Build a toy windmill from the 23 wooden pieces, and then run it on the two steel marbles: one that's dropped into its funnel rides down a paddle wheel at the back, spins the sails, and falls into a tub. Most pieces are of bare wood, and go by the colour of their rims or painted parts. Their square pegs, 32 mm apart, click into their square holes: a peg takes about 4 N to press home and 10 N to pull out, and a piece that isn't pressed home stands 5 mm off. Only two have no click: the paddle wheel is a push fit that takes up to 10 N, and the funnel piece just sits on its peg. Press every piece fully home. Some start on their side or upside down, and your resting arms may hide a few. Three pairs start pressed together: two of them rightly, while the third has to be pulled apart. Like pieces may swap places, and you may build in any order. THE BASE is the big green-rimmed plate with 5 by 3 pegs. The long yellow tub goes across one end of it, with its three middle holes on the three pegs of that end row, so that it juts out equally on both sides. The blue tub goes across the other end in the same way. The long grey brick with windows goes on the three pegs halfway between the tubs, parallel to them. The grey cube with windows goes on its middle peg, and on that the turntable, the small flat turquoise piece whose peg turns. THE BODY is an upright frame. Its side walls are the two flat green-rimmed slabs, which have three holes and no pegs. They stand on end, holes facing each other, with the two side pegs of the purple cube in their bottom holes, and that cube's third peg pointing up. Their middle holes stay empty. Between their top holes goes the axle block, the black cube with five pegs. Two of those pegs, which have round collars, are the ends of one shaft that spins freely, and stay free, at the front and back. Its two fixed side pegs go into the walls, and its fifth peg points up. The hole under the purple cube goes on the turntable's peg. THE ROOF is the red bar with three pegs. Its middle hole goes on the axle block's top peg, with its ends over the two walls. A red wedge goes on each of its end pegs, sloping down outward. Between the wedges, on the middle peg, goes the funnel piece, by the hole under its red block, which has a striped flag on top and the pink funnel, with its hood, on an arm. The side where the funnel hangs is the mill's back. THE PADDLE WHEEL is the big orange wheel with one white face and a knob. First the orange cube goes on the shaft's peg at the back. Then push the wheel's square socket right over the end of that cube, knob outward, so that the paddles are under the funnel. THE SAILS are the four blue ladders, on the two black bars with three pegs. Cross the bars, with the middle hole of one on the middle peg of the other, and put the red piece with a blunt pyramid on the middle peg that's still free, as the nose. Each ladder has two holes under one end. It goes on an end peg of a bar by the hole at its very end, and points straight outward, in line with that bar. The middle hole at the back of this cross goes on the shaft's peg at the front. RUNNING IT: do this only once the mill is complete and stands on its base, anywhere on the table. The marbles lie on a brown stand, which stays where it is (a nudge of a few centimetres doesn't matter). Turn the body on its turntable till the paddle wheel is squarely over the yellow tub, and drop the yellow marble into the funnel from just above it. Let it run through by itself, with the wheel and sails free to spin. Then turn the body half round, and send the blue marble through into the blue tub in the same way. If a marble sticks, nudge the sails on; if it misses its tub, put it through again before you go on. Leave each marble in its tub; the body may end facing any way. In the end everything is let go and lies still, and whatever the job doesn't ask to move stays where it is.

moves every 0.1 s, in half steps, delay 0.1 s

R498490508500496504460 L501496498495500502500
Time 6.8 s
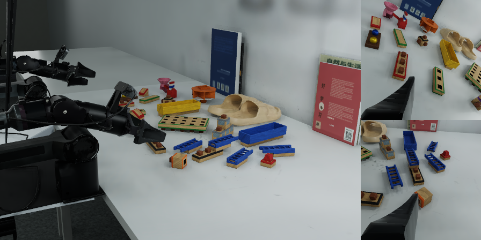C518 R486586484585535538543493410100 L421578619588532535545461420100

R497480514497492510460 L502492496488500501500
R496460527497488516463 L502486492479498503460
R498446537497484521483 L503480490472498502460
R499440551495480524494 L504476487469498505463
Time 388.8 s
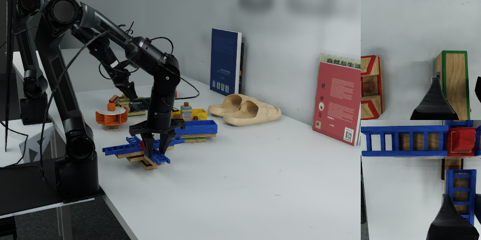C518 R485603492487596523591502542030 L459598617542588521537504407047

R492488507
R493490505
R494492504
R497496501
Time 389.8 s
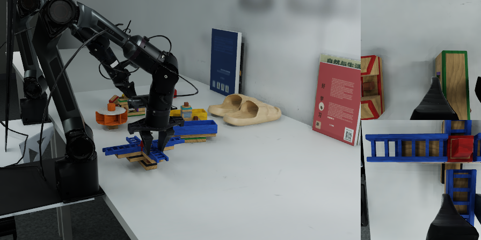C518 R484602493486596525590502543031 L459598617542588521537504407047

R496506507
R497508505
R500508504
R503510504
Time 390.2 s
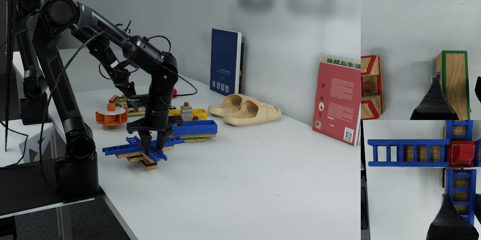C518 R483602494486596526590502543031 L459598617542588521537504407047

R503508504
R502508501
R502506501
R502506501
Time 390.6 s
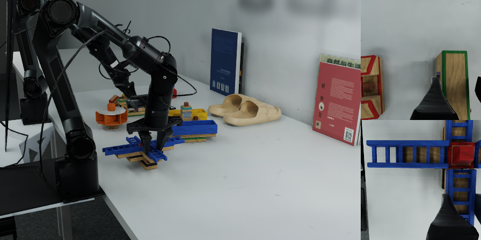C518 R483602494486596526590502543031 L459598617542588521537504407047

R502506501
R502506501
R500504500
hold
hold
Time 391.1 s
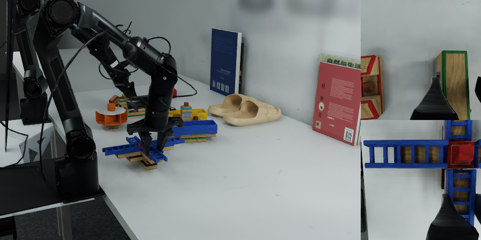C518 R483603494486596526591502542031 L459598617542588521537504407047

hold
R498504499
R498504499
R500506500
R500506500
R500506500
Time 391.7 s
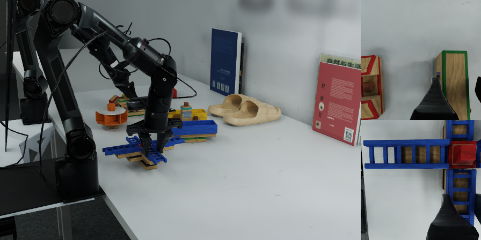C518 R483604494486596525591502542031 L459598617542588521537504407047

R500506500
R500506500
R500508500
R501510498
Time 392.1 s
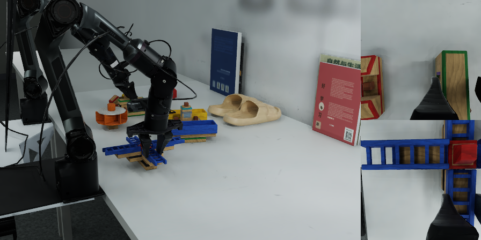C518 R483605494486596526591502541031 L459598617542588521537504407047

R499514497497498501490
R498518495
R499520493
R497522492497496501490
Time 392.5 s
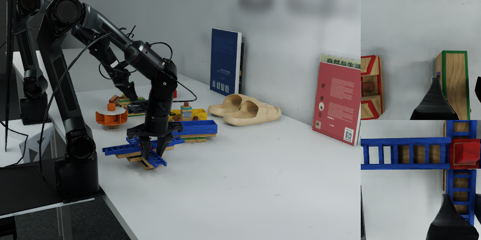C518 R483607494486596525591503541031 L459598617542588521537504407047

R495516491
R495514493
R496504498
R499496502502498501490
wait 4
R499498502500498500514 L509518504
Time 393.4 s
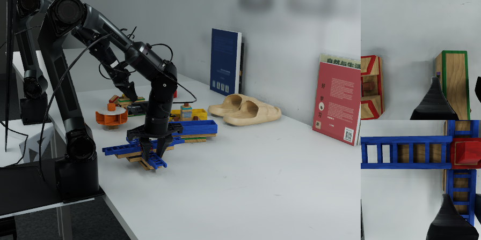C518 R483607494486596525591502542031 L459598617542588521537504407047

R499500502500500500509 L520536510
R499500502500500500507 L526542511
L523540511
R503486495 L521530508
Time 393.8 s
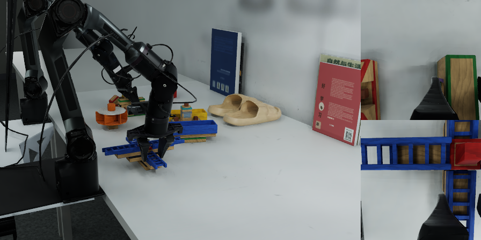C518 R483607495485596526591503542040 L462605618541589521537504407047

R504472491 L517522506
R510456489 L512514504
R514450485498502495500 L509508504
R512454484498502495500 L507504504
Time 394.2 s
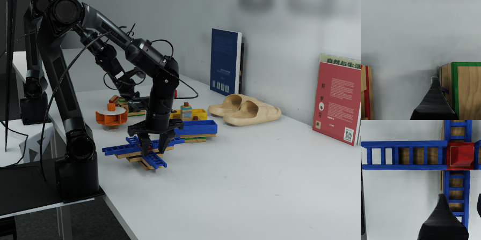C518 R484602495485595527591502542040 L464608619541589521536505407047

R512462484496502494500 L505500503
R513468487496502494500 L504498500
R515472487497502492500 L504498500
R512476488497504492500
